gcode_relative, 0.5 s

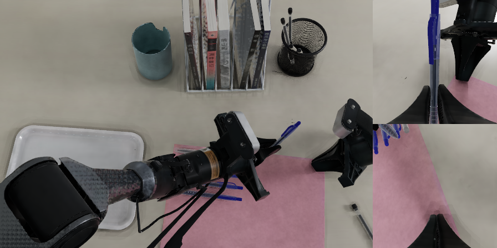R 288 -241 14, -5 69 -72, 80 -40 -44, 0. L 298 -138 77, 38 -83 -40, -91 -41 -1, 8. Camera 3 -4 853, 40 2 -92, 1 -100 -2

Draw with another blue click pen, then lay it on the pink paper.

T1 G91 G1 X0.0 Y-0.4 Z-0.2
T2 G91 G1 X-0.6 Y0.4 Z-0.5 A0.0 B0.0 C0.0 S0.0
